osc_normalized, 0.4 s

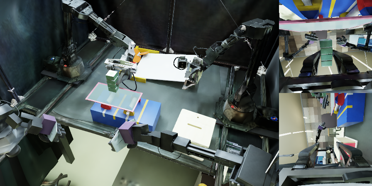R -49 -204 185, -94 34 -1, 0 -1 -100, 62. L -200 83 221, -97 -4 -25, 4 -100 3, 37. Camera -799 -279 800, 68 27 -68, 37 -93 0

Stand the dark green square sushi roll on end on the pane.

[0.000, 0.000, 0.000, 0.000, 0.000, 0.000, -1.00, 0.002, -0.008, -0.092, 0.013, -0.025, 0.006, 1.00]
